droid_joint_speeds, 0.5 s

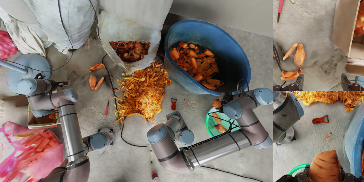R joints 24 -121 104 -72 -90 43, 224 -503 388, -1 1 -100, 95 -31 -1, 56. L joints 106 -105 106 -107 -92 8, 399 572 353, 29 3 -96, -15 99 -1, 75. Camera 143 62 1234, 22 -2 -98, -3 -100 2

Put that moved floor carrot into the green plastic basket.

[-0.48, 0.38, -0.03, -0.37, 0.00, 0.51, 0.82, 0.00, 0.00, 0.00, 0.00, 0.00, 0.00, 0.15]
